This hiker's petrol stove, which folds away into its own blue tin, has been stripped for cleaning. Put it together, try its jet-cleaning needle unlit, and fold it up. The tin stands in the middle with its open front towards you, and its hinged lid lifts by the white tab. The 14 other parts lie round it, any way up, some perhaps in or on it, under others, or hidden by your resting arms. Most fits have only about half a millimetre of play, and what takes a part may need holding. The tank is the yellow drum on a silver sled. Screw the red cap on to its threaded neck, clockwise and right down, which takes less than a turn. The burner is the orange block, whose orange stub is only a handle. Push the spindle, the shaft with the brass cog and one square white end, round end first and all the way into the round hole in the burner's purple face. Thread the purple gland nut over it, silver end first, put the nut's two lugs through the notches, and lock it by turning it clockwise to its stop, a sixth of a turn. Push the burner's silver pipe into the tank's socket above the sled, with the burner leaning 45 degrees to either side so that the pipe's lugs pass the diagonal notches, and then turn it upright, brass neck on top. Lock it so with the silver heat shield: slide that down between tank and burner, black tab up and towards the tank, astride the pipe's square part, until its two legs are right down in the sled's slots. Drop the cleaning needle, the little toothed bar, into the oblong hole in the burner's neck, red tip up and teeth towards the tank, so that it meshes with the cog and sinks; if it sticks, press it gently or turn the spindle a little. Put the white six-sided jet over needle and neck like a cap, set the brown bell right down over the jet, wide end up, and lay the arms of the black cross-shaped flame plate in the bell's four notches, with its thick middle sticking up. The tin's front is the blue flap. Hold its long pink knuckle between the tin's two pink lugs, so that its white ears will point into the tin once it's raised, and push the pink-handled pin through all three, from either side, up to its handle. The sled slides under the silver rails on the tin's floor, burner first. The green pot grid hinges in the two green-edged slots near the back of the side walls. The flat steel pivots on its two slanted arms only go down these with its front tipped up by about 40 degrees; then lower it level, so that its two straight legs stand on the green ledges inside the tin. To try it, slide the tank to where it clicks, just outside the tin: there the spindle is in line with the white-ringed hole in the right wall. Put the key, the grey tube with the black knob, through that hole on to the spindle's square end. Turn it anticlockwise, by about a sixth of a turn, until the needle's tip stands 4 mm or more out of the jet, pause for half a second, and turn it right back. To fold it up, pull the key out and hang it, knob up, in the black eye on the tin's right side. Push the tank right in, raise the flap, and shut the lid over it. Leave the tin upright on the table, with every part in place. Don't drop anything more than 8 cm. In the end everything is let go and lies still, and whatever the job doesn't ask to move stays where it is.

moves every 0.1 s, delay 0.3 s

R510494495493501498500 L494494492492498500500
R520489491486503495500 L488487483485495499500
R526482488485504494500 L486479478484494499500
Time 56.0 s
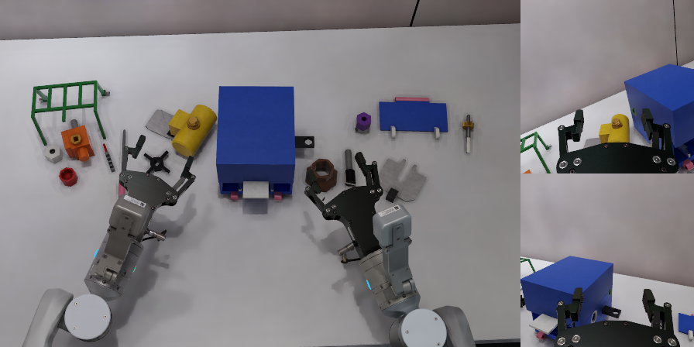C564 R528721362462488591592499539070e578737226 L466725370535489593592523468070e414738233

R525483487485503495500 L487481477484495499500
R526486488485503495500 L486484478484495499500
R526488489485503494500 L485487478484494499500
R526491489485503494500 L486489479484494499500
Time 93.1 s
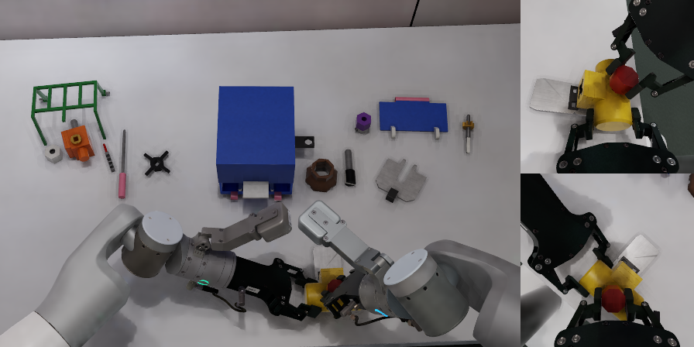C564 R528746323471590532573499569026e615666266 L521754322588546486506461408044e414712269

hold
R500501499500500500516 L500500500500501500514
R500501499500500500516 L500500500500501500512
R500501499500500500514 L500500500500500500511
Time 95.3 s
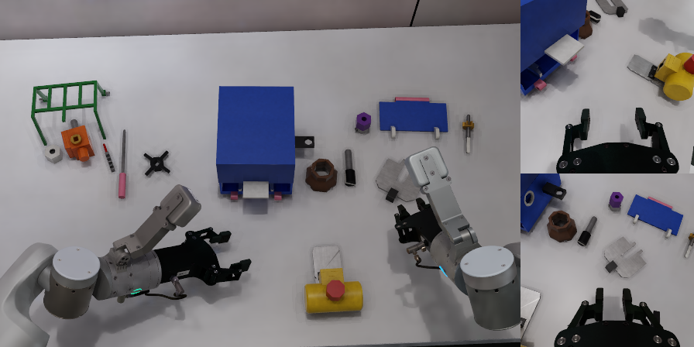C564 R563739358488564576595486527022e621670254 L488750341575550544560479423049e392715248

R542531542513516502500e479519531 L468501519505479501500e502513482
R537530539512514502500 L471502516505481501500e505514486
R526525528508510501500 L476500515505484501500
R518521518505507501500 L477501514504485501500
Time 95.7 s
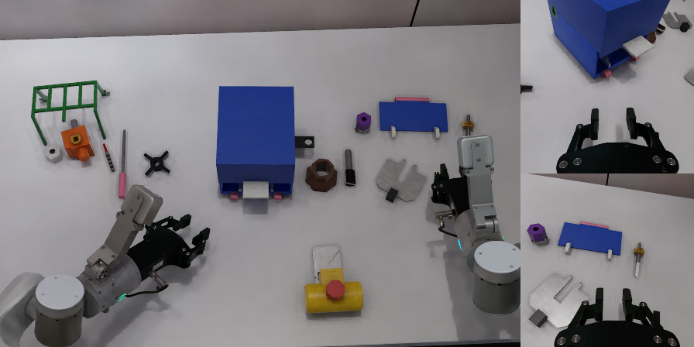C564 R584748380508542590599488497022e615677263 L471750352552546572584488447033e391719240

R507509509503503501500 L469500521506480501500
R502504503 L460501526507474502500
L455503529507471502500
L454503530508470502500
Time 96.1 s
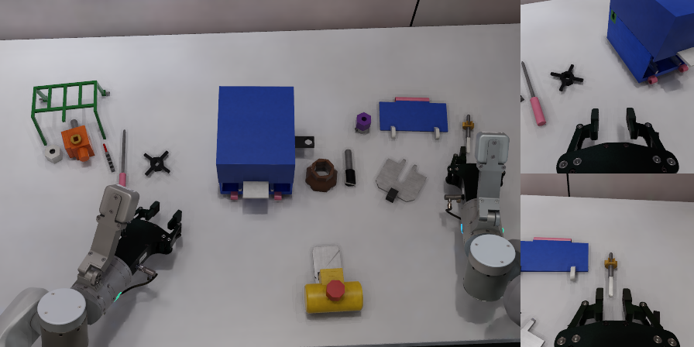C564 R590754386515536592599490488022e610683269 L460750358533542585594493467033e394724238

L457503528507473502500
L463503525506476502500
L470500521506480502500
L477500517505484501500
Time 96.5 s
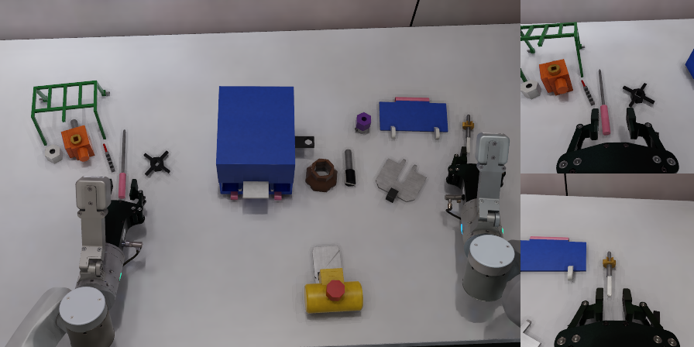C564 R590754386515536592599490488022e610683269 L441752370493533594600499507033e403730240

L484500512503490500500
L490499508502494500500
L495497504501497500500
L499498502
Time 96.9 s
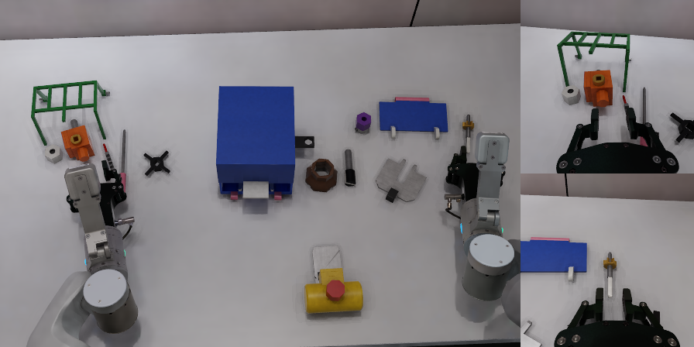C564 R590754386515536592599490488022e610683269 L431753377471526592595500530033e411732245

L500498501
hold
L500498501
L500498501
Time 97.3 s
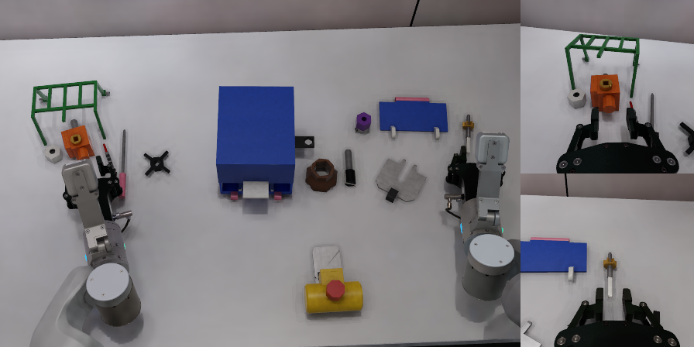C564 R590754386515536592599490488022e610683269 L430752377469526592595500532033e413732246

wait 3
R500503506500500501500 L497502506
R501505511501500503500 L495504510500499500500
R501505511 L494504510
R501505507500500501500 L496502508
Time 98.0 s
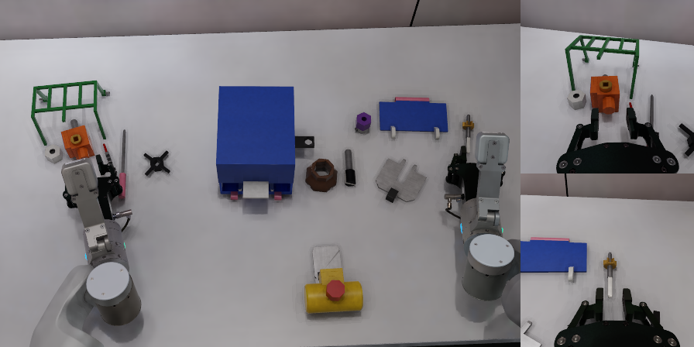C564 R590755387514536592599491488022e609684270 L429752378469526591595500532033e413732247

R500504506 L497502507
R501504506 L498502507
R501505506 L498502507
R501505506 L498502507
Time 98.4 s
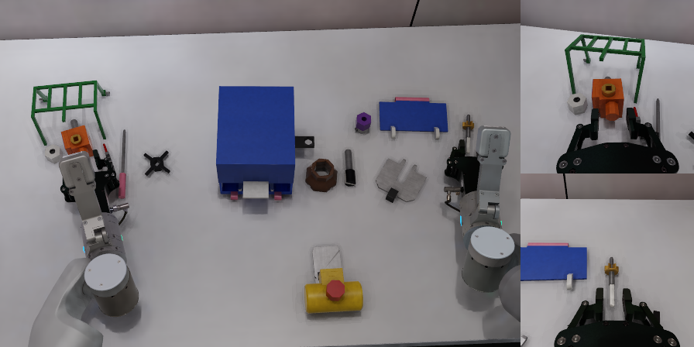C564 R591756391513535593599493488022e607686272 L427754382468526591594500533033e415731249

R501505505 L498502506
R500503503500500500478 L500501504501500501467
R500502501500500500478 L501500502501500501467
R500501500500500500488 L502500500500500500478
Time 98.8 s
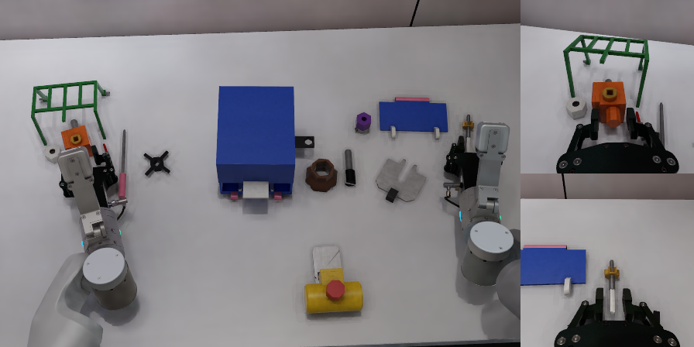C564 R591758393513535593599493488022e605687273 L426755384468526591594499534033e416731251

L501500500500500500485
L501500500500500500484
L501500500500500500484
hold
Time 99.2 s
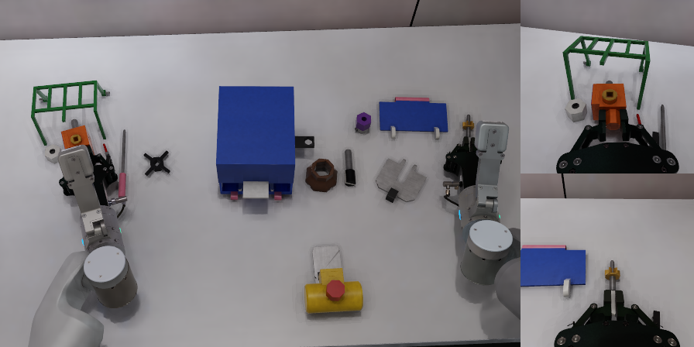C564 R591758394513535593599493488005e605687273 L426755384467525591594500534016e416731251

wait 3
L500493498
L500485497
L501477491501501502490
L501474486501502504490
L506479480501506509490
L509484477501508513490
L515493476501512520490
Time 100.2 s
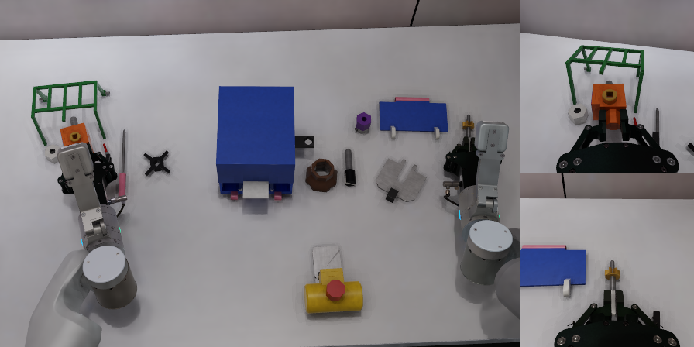C564 R591758394513535593599493488005e605687273 L427748381468524591595502533016e412730249

L519496479502516526490
L521500481501518529490
L521501482501517529490
L521499483501517529490
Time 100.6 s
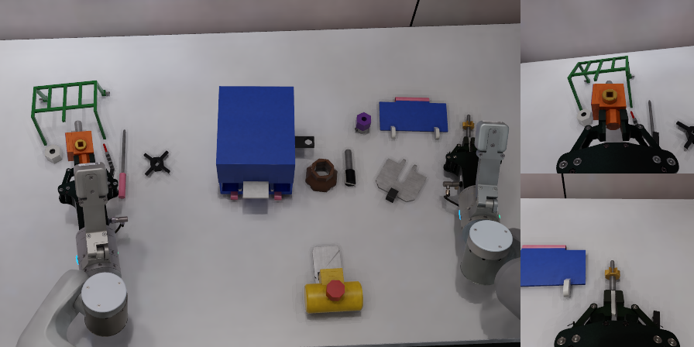C564 R591758394513535593599493488005e605687273 L433743373478514597595528517016e403728244

L521498484501518529490
L519497485502517528490
L518497485502516528490
R499494499 L516497487502514523490
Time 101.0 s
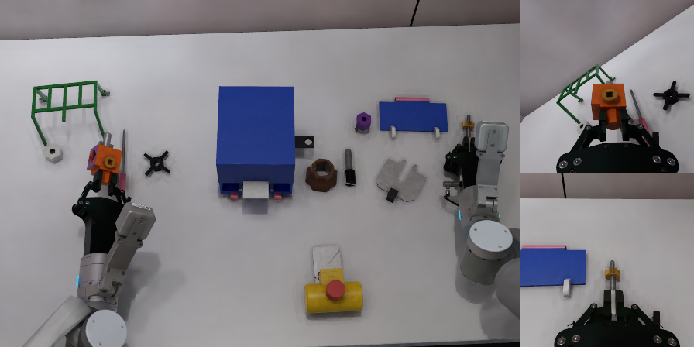C564 R591758394513535593599493488005e605687273 L443743365501508600573568494016e392720241

R498489498500499500496 L512496490502511518490
R494480496499497500496 L509497492501509515490
R491474495498495500496 L509498493501508514490
R474472482495488499496 L511497492501509516490
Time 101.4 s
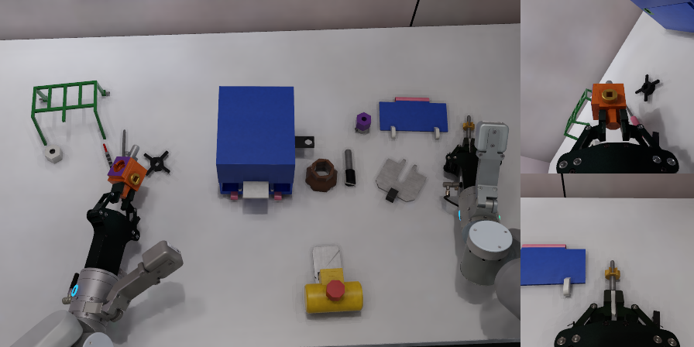C564 R590757392513536592599493489005e606686272 L449743361516508598549586485016e386713241

R460473470493482497496 L513497490501511519490
R449474463490478497496 L515495488502514523490
R445473462489476497496 L516495487502515525490
R440473465489474497496 L518495486503516526490e491482501
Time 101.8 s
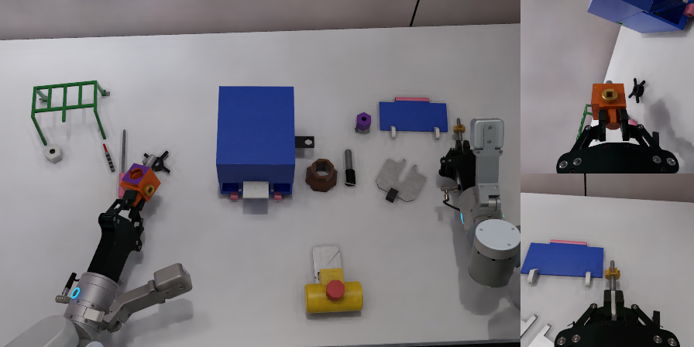C564 R581750384500544590599490505005e612679267 L454743357527513595525595480016e383708241

R437476467488473497496 L519494486503517527490e493482502
R435478469487472497496 L519495485502517528490
R434478471487471497496 L520493485503517528490
R432480473488471496496 L521492485503517528490
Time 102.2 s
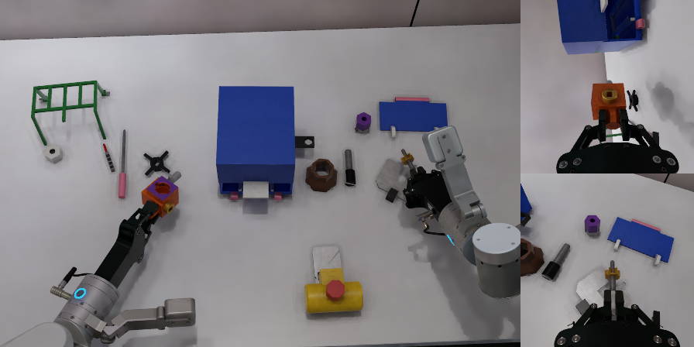C564 R557745368472562573590491542005e616670263 L462743351542525587483597481016e379700242

R432481475488471496496 L521493486503517528490
R435485478488472496496 L520492487503517527490
R439488483489474496496 L521493488503516525490
R447494489490478496496 L518494492503514521490
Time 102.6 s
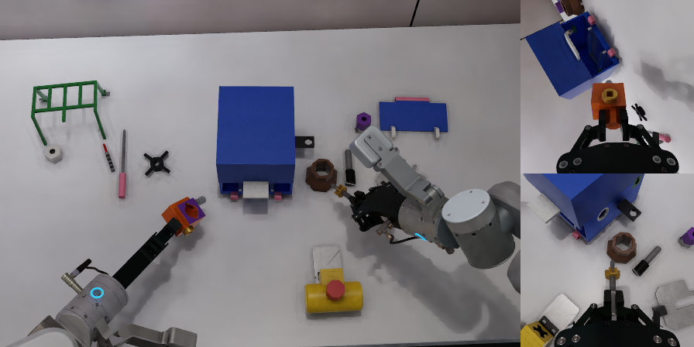C564 R530740354451577541565500576005e610664270 L470742345548542577441581492016e378693246

R454497494492481497496 L516496495502512518490
R464499498494485497496 L510503506502508513490
R469499499495487498496 L507509517502505508490
R478498500496491499496 L502510516501503505490
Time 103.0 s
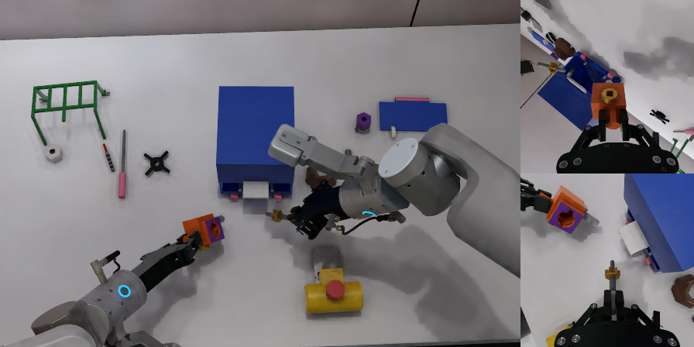C564 R507738347446584509535513593005e594659284 L477742341547557567418556510016e381689253

R486499501498495499496 L501506510500502503490
R494500501 L500501505
R498499501 L500499503
L501499501
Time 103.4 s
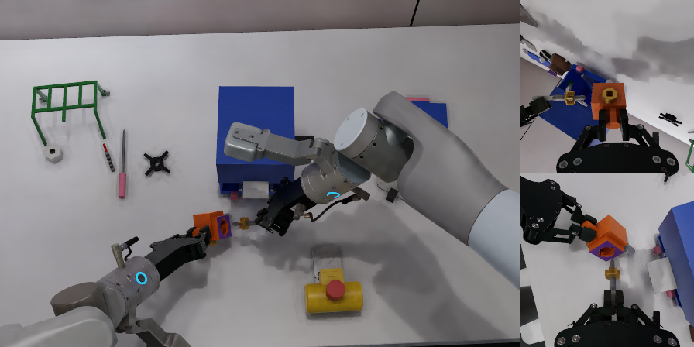C564 R499738346447585499526517595005e584658289 L478745345546560566415550513016e384688257

R500498501
R500498501
R500498501
hold
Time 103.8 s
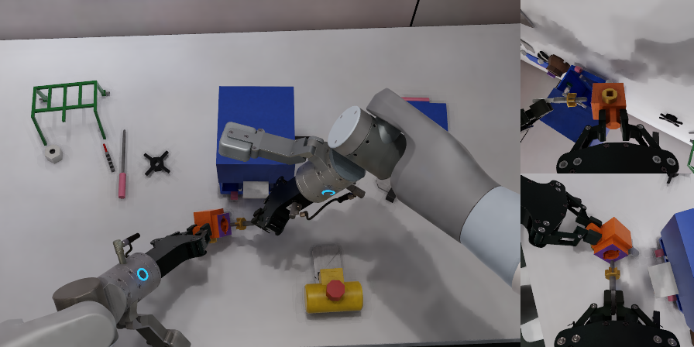C564 R499738346447585498525517595005e582658290 L478745346546560565415550514016e384688258

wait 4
R497501500
R494502500
R495502500
R494503499
R493503500500500501496
R494503499
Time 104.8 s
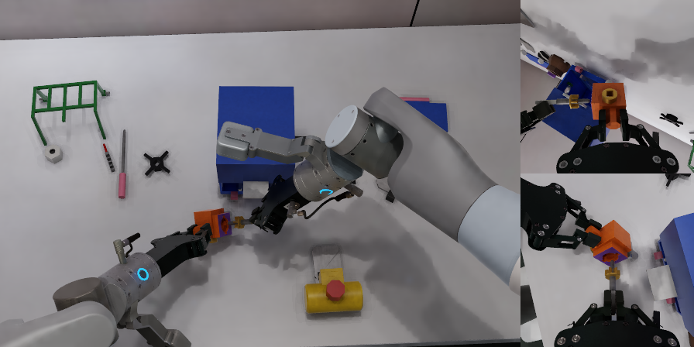C564 R498738347447585499525517595005e582658290 L478745346546560566415550514016e384688258

R494502500
R493503500
R494502499
R497501499
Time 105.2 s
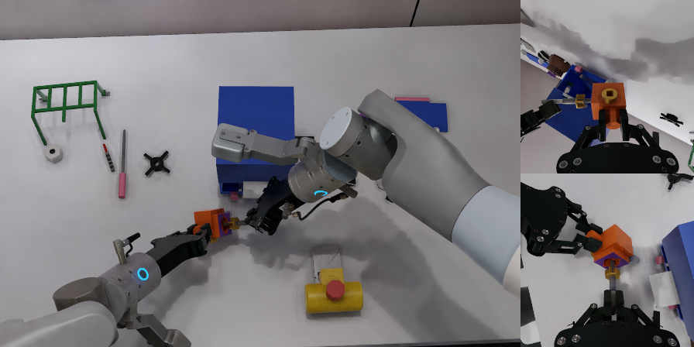C564 R496739347447585499525516596005e581659291 L478745346546560566415550514016e384688258

hold
hold
hold
hold
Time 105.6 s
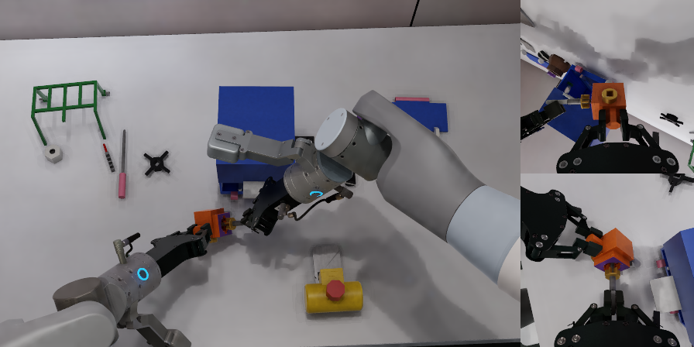C564 R495740347447585499524517596005e580659291 L478745346546560566415550514016e384688258

hold
hold
hold
hold
R499501500
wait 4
R497501500
R495502501
R494503500
R494504500
R493504501
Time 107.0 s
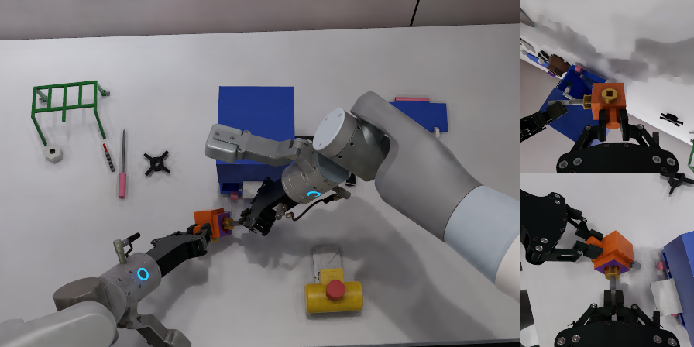C564 R494740347447585499525517595005e579660291 L478745346546560566415550514016e384688258

R494504501
R494503501
R494504501
R494503500
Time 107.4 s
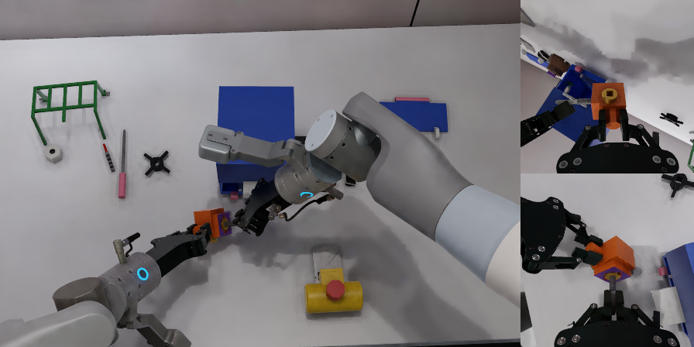C564 R491742347447585499525517595005e577661292 L478745346546560566415550514016e384688258

R494503500
R493503501
R493504501
R496502500
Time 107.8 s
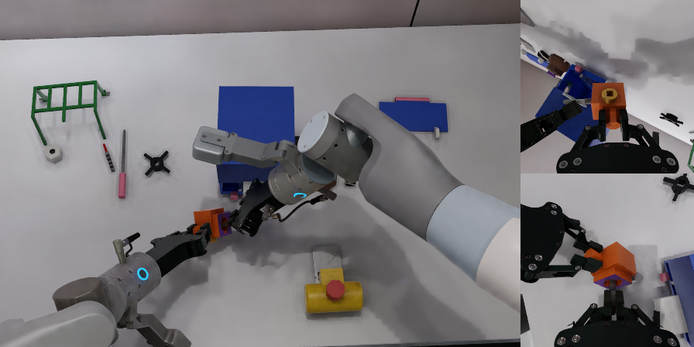C564 R489743348447585499525517595005e575661293 L478745346546560566415550514016e384688258

hold
hold
hold
R499500500501500500514
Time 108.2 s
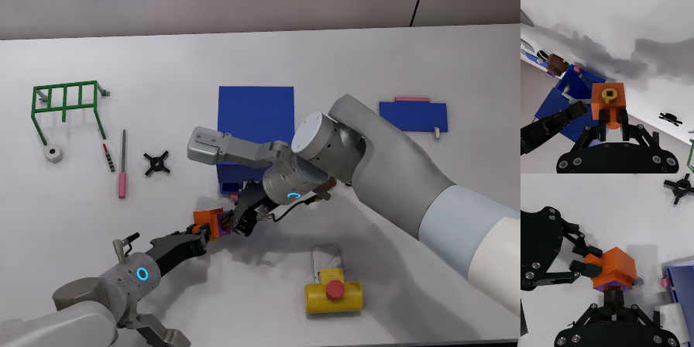C564 R488744348447585499525517595005e574662293 L478745346546560566415550513016e384688258

R499500500501500500508
R499500499500499500505
hold
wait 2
R502494500
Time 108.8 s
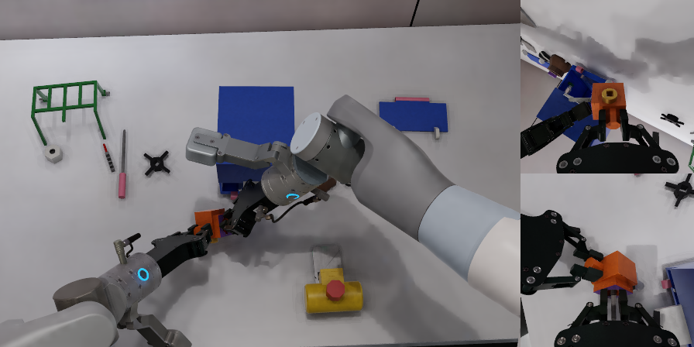C564 R487743348447584499524517596012e574662293 L479745346546560565415550514016e384688258

R502487500500501500500
R505476500501502501500
R507469501501503502500
R520469500504508504500
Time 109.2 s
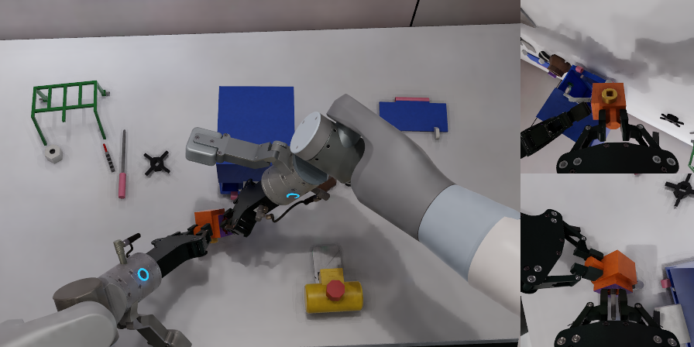C564 R488742347447585499525516596012e575661292 L479745346546560565415550514016e384688258

R531472500507513505500
R542480503508516506531
R543486510508517506531
R548497521509519507522
